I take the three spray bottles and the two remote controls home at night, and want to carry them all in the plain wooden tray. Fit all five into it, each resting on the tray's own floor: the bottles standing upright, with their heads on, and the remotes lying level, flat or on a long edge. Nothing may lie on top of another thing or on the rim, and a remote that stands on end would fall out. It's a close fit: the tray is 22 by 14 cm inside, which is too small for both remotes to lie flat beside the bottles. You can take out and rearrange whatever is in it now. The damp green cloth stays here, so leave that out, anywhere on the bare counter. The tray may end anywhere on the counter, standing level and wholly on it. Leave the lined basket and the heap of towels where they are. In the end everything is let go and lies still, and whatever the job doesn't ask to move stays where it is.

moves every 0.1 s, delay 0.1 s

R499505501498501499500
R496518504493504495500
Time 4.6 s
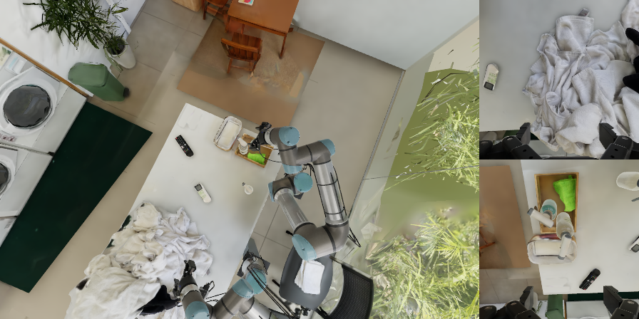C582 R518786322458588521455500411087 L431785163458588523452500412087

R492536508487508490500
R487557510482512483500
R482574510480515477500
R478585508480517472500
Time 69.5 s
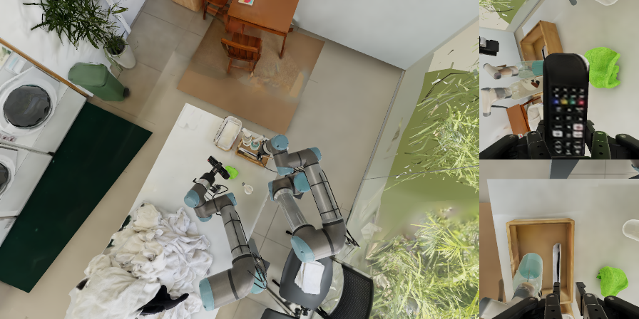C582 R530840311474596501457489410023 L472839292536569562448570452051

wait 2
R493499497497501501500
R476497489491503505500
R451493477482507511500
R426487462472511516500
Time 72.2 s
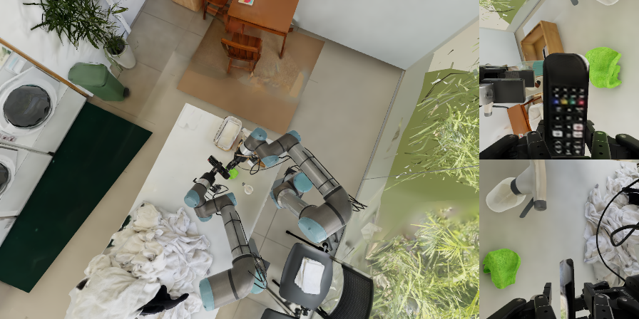C582 R486830284448571452447429453045 L472838292536569562448570452051

R495508494
R495508494
R496507495
R496507495
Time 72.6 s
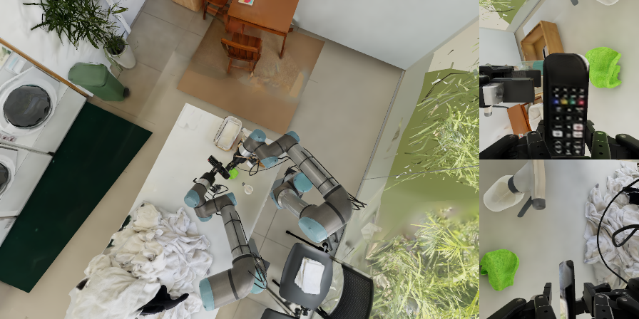C582 R485832283448570452447429453045 L472838292536569562448570452051

R497506496
R497506496
R497506496
R498505496
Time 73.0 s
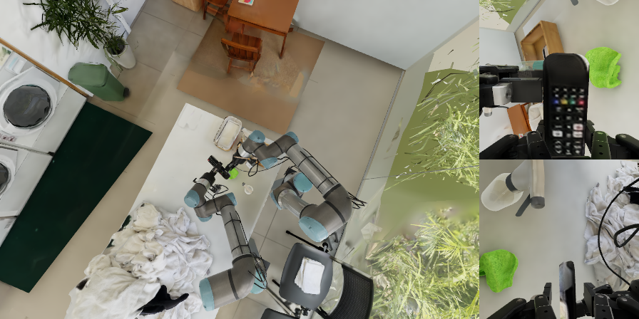C582 R484833282448570452447429453045 L472838292536569562448570452051

R498505497
R498504497
R498504497
R498504497
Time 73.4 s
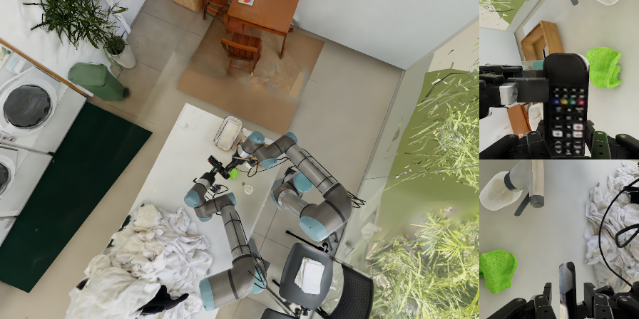C582 R483834281448570452447429453045 L472838292536569562448570452051

R498504497
R498504497
R498504498
R499504498
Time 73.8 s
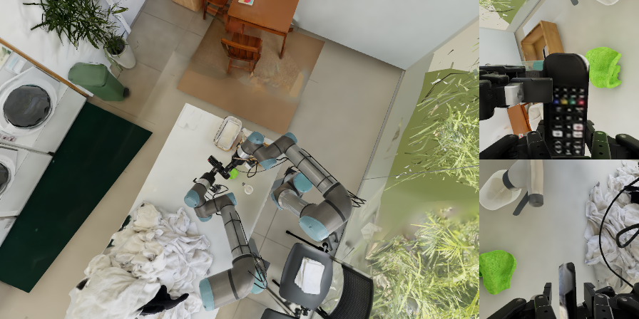C582 R483835281448570452447429453045 L472838292536569562448570452051

R499504498
R499503498
R499503498
R500503498500500500460
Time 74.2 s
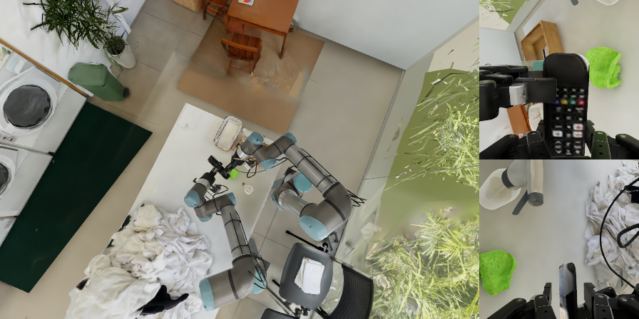C582 R482835280448570452447429453045 L472838292536569562448570452051

R500502498500500500460
R500502499500500500460
hold
R500501499500500500469
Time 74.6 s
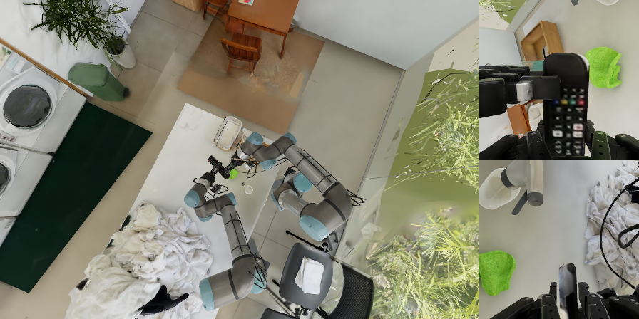C582 R482836280447570452448429453026 L472838292536569562448570452051

R500501500500500500479
R500501500500500500479
R501501500500500500479 L500500500500500500523
L500500499500501500523
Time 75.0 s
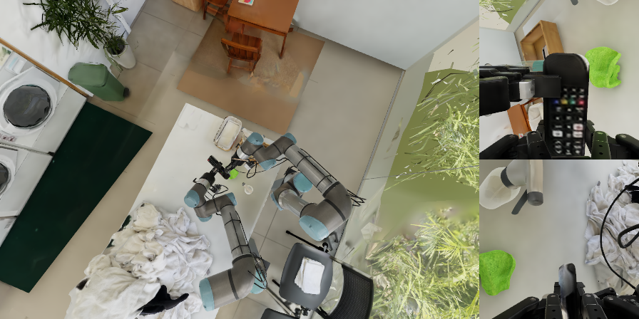C582 R482836280447570452448429453022 L472838292536569562448570452051

L500500499500501500523
L500500499500501500523
L492483485500500500523
L483468471500500500511
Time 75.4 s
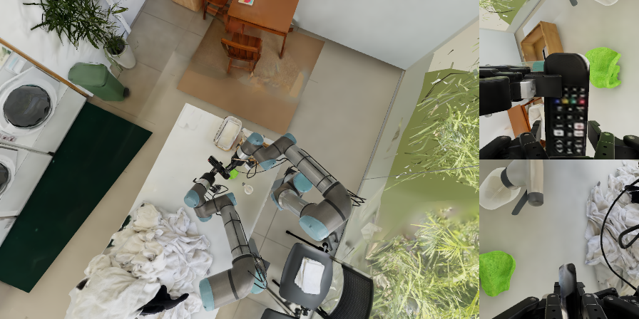C582 R482836280447570452448429453022 L472838292537569562447570453068

L476452457
L471443447
L469439442
L476453454
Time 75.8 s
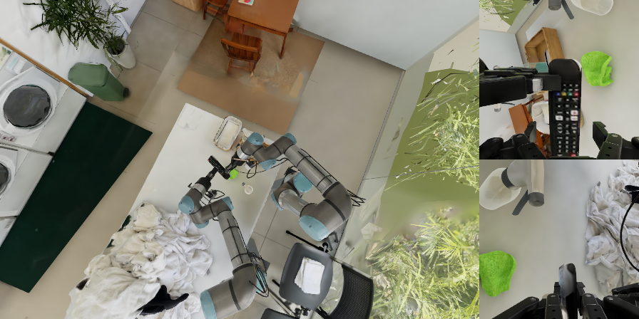C582 R482836280447570452448429453022 L467828284537569562447571453074

L475451454
L482463468
L487474478
L492484487
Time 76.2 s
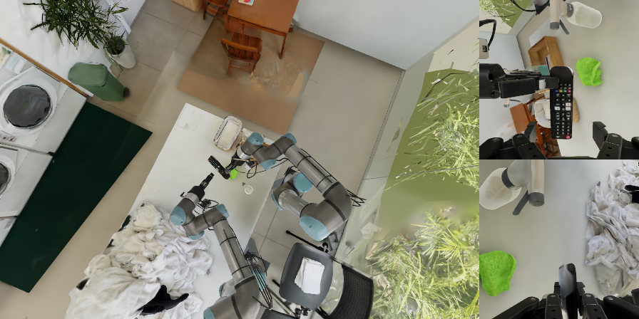C582 R482836280447570452448429453022 L461817273537569562447571453074

L496491494
L498495497
L499497499
hold
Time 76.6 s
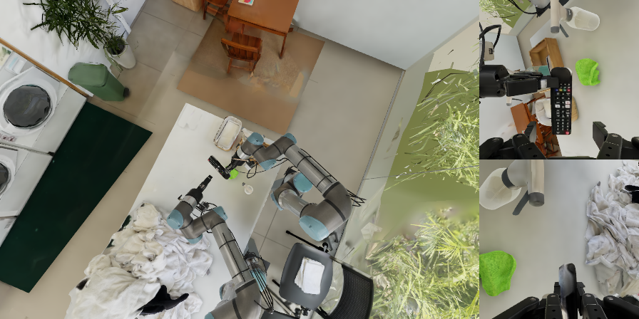C582 R482836280447570452448429453022 L459814270537569562447571453074

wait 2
L500502501
L500502501
L500502501
L501502501
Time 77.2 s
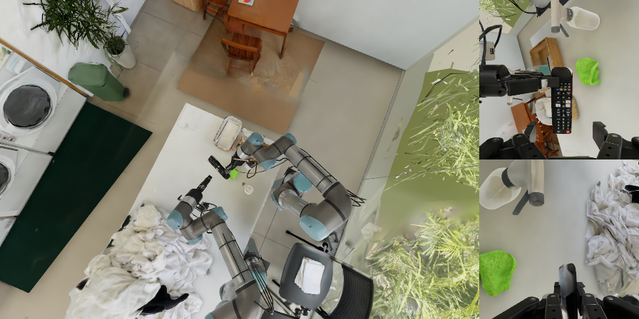C582 R482836280447570452448429453022 L459814270536569562447571453074

L501502501
hold
hold
hold
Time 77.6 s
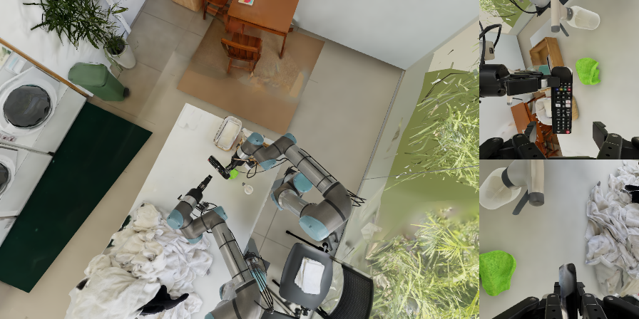C582 R482836280447570452448429453022 L459814271536569562447571453074

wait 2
R503503502502499499490
R514511510507498498490
R530523522515495495490
R550536536523492491490
R570546549530489486490
R589551558535486482490
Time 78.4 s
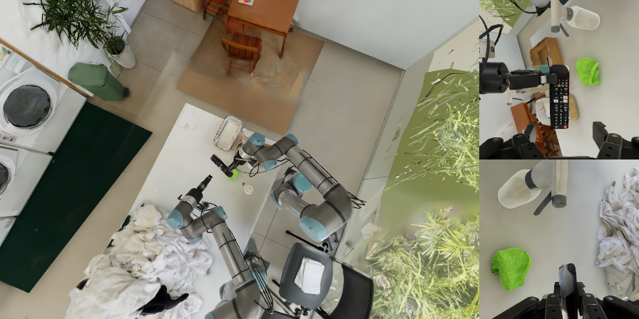C582 R488840284452577458447436444022 L459814271537569562447571453074

R603551564537484477490
R584539550529487481490
R589534549527486479490
R591528546524486477490
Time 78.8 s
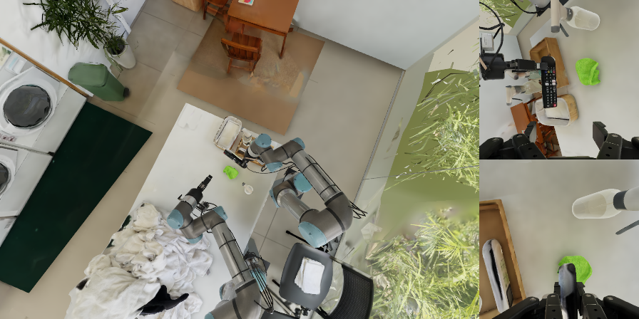C582 R509852298469593478447464423022 L459814271537569562447570453074

R593524544523486476490
R588518538520487476490
R570513529515490481490
R548507518509493486490
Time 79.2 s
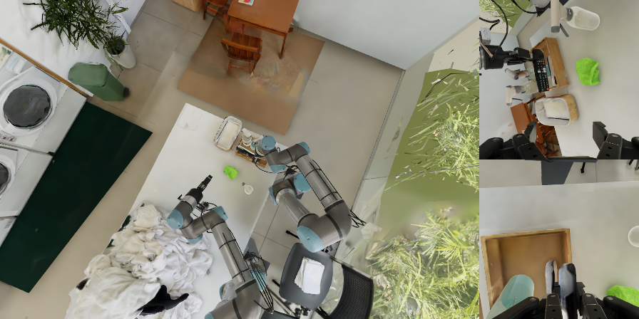C582 R531858308489599494452489413022 L459814271537569562447571453074

R529504510505496492490
R516502505502498495490
R508501502
R504501501
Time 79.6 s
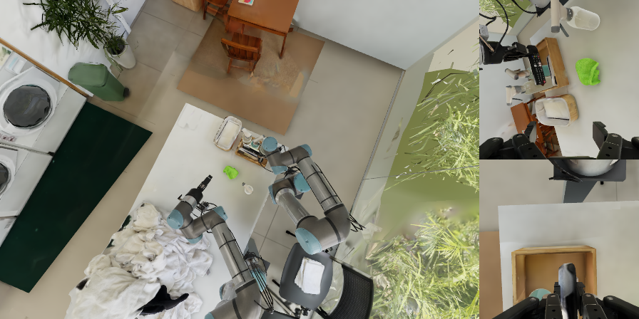C582 R539859311498600499455499411022 L459814271537569562447571453074

R503501500
hold
hold
hold
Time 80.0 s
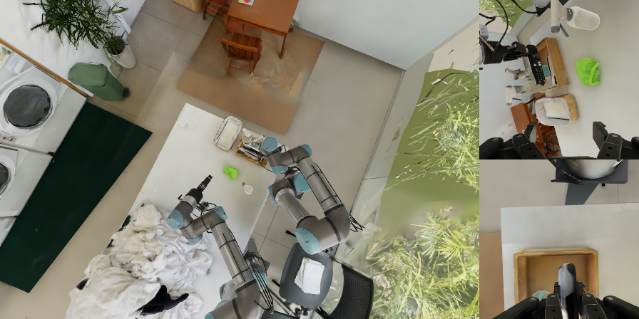C582 R540859312499600500456499410022 L459814271537569562447571453074

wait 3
R499504502501501501490
R499507505501502501490
R499513505
R500518504
R500521502
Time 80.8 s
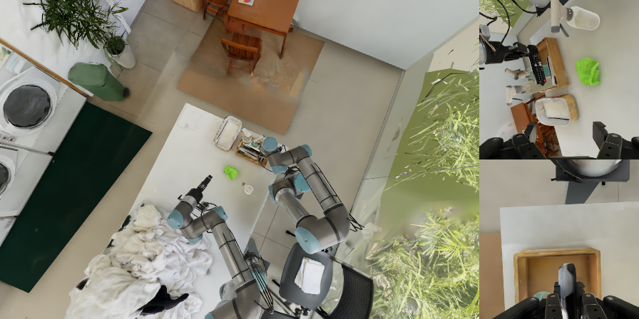C582 R540861312499600500455500411022 L459814271537569562447571453074

R500523501
R500524501
R499521500
R499521500
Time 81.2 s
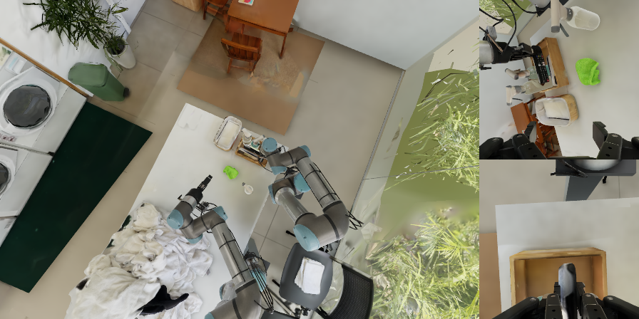C582 R540866312499600500454500411022 L459814271537569562447571453074

R499522500
R499523500
R500524500
R500524500
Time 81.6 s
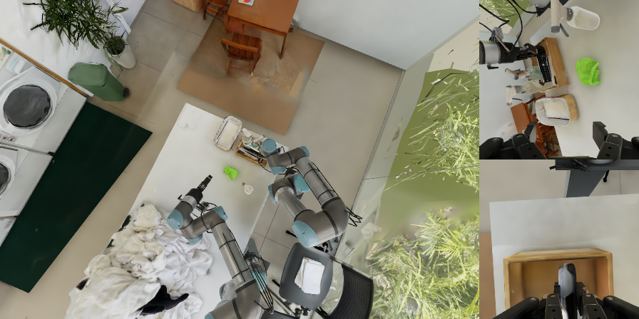C582 R540872313499600500454500411022 L459814271537569562447571453074

R500521500
R499518499495500503490
R499514499490500505490
R499510499490500505490
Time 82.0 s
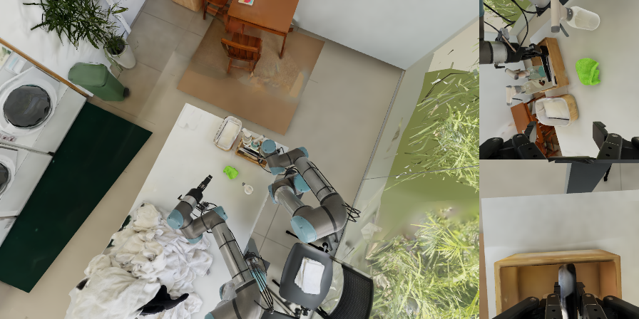C582 R540877312498600499454498411022 L459814271537569562447571453074

R499506499492500504490
R499503501495500503514
R499501501498500501506
R499500501499500501506
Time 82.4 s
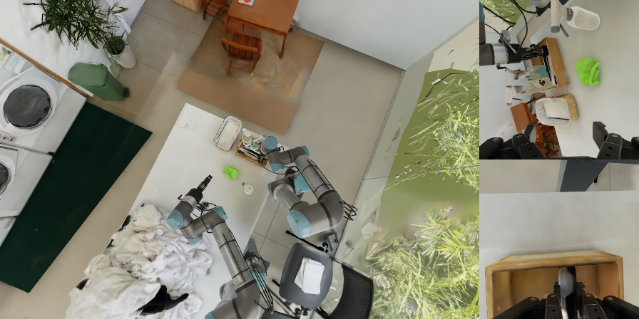C582 R540879312495600492454490412022 L459814271537569562447571453074

R499500501500500500506
hold
hold
R500477502
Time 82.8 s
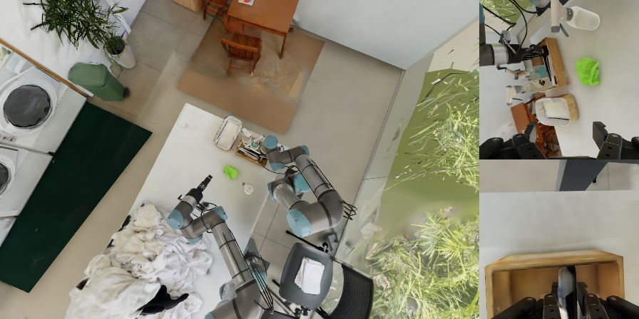C582 R540879312494599491454490412027 L459814271537569562447571453074

R501454503
R502432503
R502417502
R502409501
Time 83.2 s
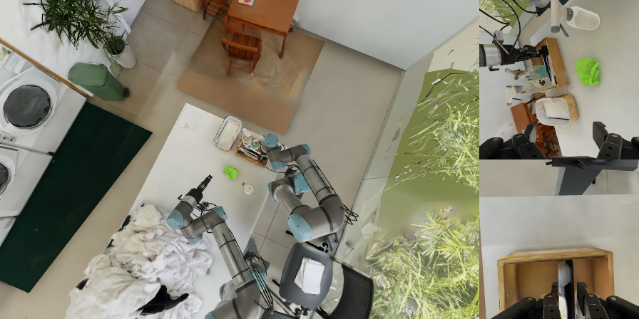C582 R540871313494599491454490412027 L459814271537569562447571453074

R502429499
R502427498
R501425498
R501418499
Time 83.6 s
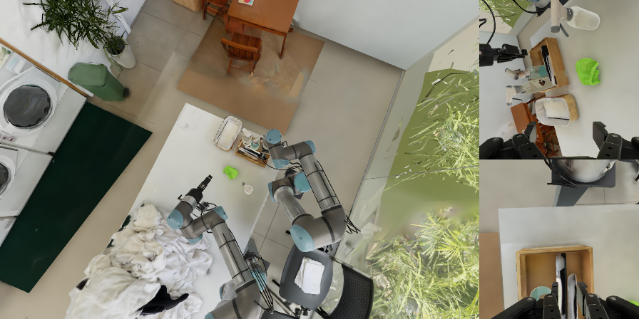C582 R540852313494599491454490412027 L459814271537569562447571453074

R501434499
R501454499
R501473499
R501487499
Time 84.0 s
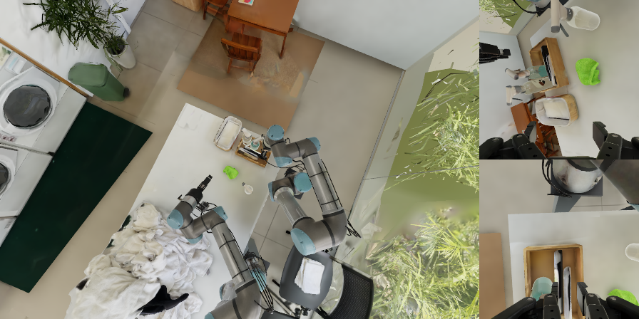C582 R540835313494599491454490412027 L459814271537569562447571453074

R501494499
R501497499
hold
hold
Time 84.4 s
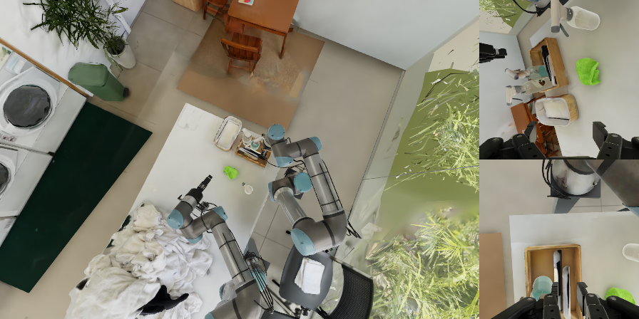C582 R540833313494599491454490412027 L459814271537569562447571453074

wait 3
R499501499
R495501496
R490501491500502499500
R484501484500503499500
R479501477500505498500
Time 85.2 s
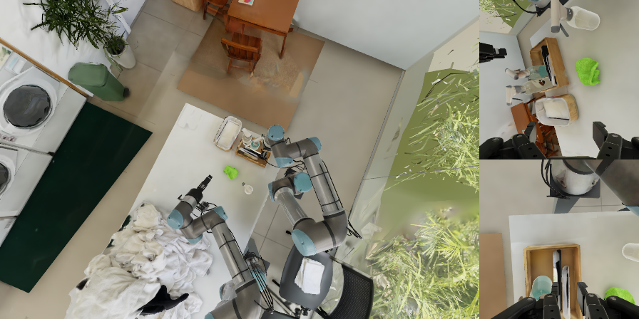C582 R540833312495600492454490412027 L459814271537569562447571453074

R474500469500506497500
R470500462500508497500
R467500455501509496500
R465499449502510496500
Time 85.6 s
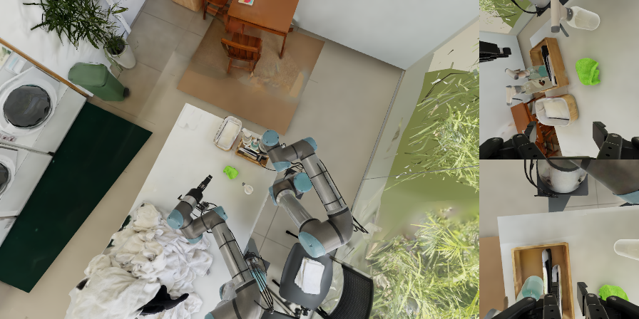C582 R534833305496600492449491414027 L459814271537569562447571453074

R465499443502510496500
R467499438503510497500
R469499434503510497500
R473499432503511498500
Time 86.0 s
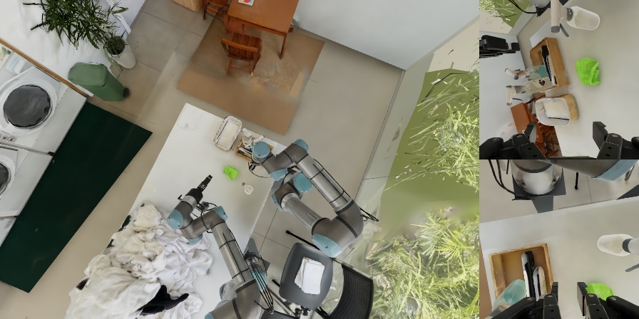C582 R526833294499600494443494418027 L459814271537569562447571453074

R476499430503511498500
R481498431503511499500
R485498433503510499500
R489498437503509500500
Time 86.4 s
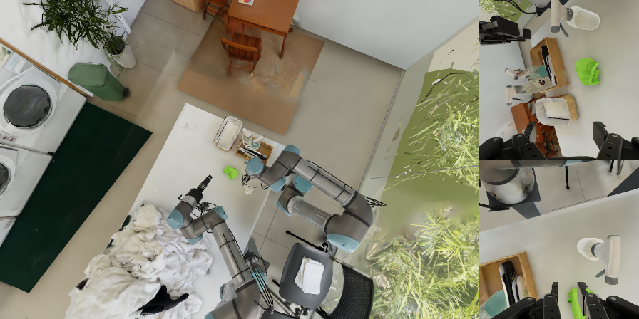C582 R519833276500600496435498424027 L459814271537569562447571453074

R493499443503508500500
R495499450502507500500
R497499460502505500500
R498499470501504500500
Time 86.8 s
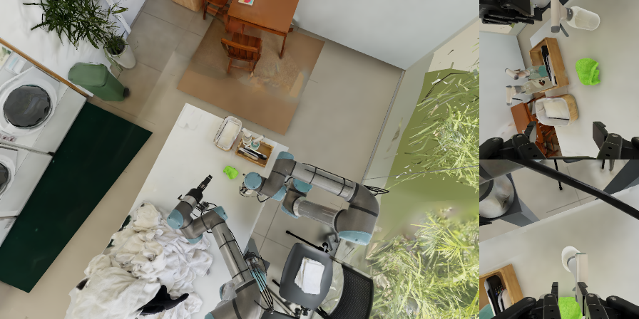C582 R517833262500600499429499429027 L459814271537569562447571453074

R499499481
R499499489
R500500494
R500500497
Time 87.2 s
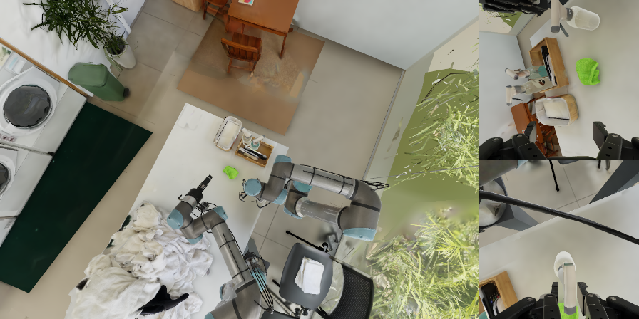C582 R517832257500600500428500431027 L459814271537569562447571453074

hold
hold
hold
hold
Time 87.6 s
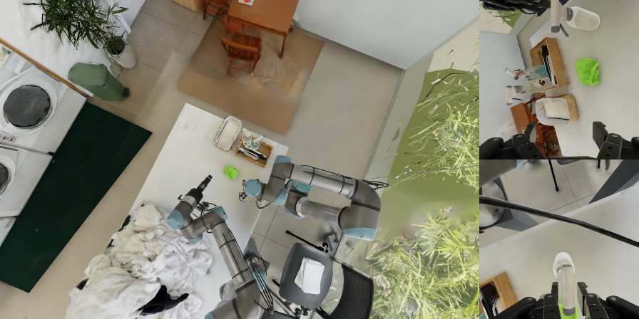C582 R517832256500600500427500431027 L459814271537569562447571453074

hold
R499504501500500500527
R499509501500500500527
R499515501500500500527
R500520500500500500527
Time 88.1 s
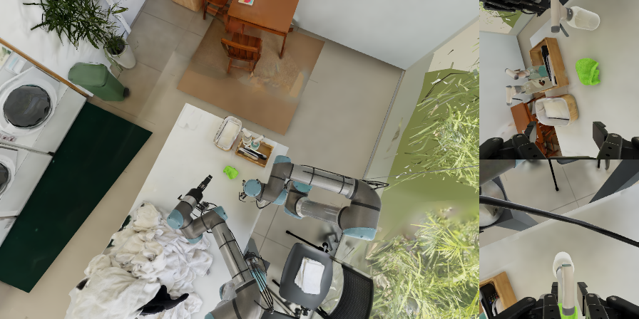C582 R516833256500600500427500431034 L459814271537569562447571453074

R501518500500500500514
R501519500
R501520500
R501522500
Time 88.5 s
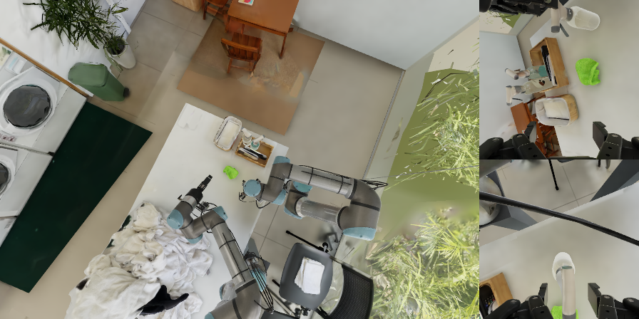C582 R516837256500600500427500431054 L459814271537569562447571453074

R501524500
R501525500
R501526500
R501523500
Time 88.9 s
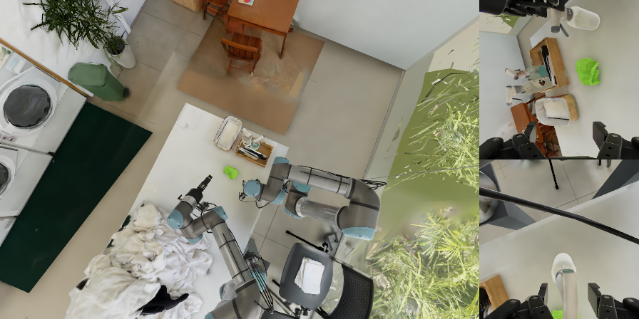C582 R516843256500600500427500431054 L459814271537569562447571453074

R501518500
R501512500
R501508500500500500460
R501505500500500500460
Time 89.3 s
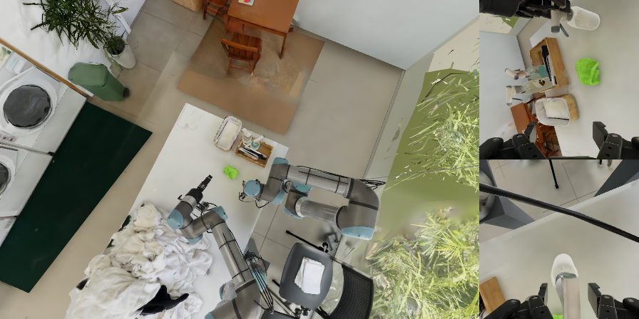C582 R516847256500600500427500431054 L459814271537569562447571453074

R501503500500500500460
R500502500
R500501500500500500460
R500500500500500500473
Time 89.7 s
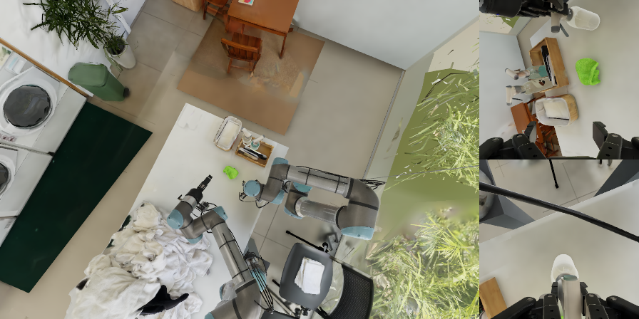C582 R516848256500600500427500431026 L459814271537569562447571453074

R500478500500500500476
R500456500500500500476
R500434500500500500477
R499418501
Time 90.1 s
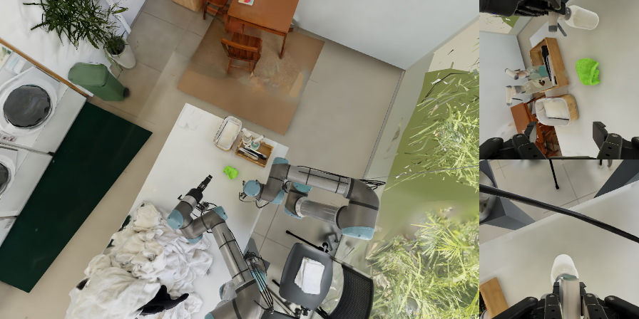C582 R516845256500600500427500431024 L459814271537569562447571453074

R500433500
R500452500
R500471500
R500484500
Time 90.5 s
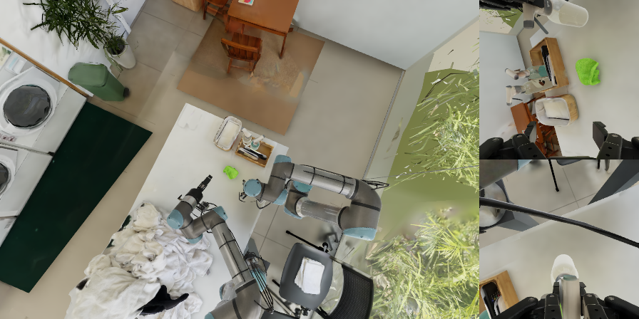C582 R516829256500600500427500431024 L459814271537569562447571453074

R500491500
R500495500
R500496500
hold
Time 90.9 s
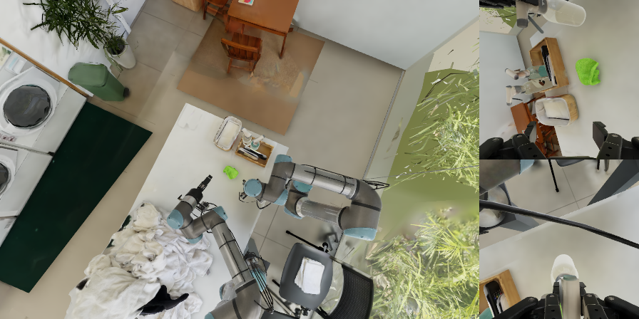C582 R516826256500600500427500431024 L459814271537569562447571453074

hold
hold
hold
hold
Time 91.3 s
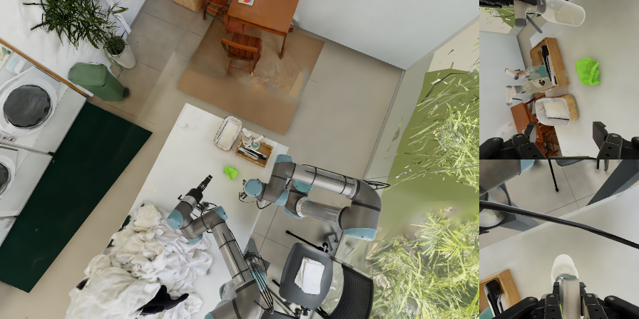C582 R516826256500600500427500431024 L459814271537569562447571453074

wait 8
R500500501
R499500505500498500490
R499501510500497500490
R499501517500494500490
R499501524500492500490
R500501531500490500490
R501500538500488500490
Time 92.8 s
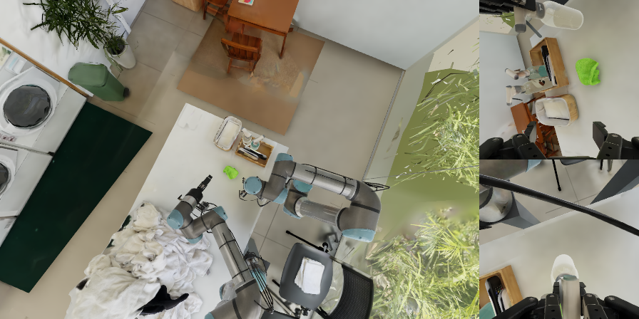C582 R516826260500600500430500428024 L459814271537569562447571453074

R502500544500486500490
R504500549500484500490
R507501553500483500490
R510501557500481500490
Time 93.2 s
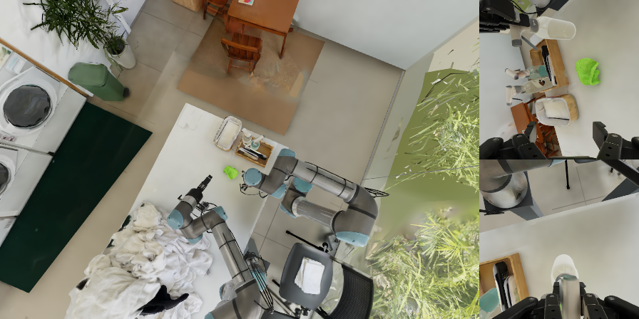C582 R516826270500600500439500421024 L459814271537569562447571453074

R513501559500480500490
R517501561500479500490
R520501562500479500490
R524501562500478500490
